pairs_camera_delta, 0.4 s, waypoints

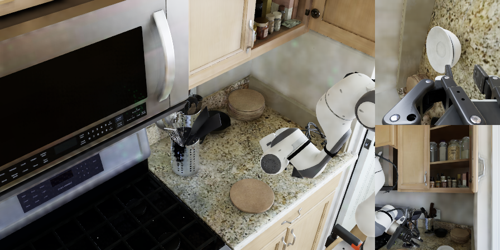R 398 103 1740, 37 -8 93, -21 96 16, 36. Camera 1353, 0 -76 -65

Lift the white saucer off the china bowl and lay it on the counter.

position x=-5 y=-2 z=+43 rotation rx=+1.3 ry=+0.1 rz=+0.6 grip=-9
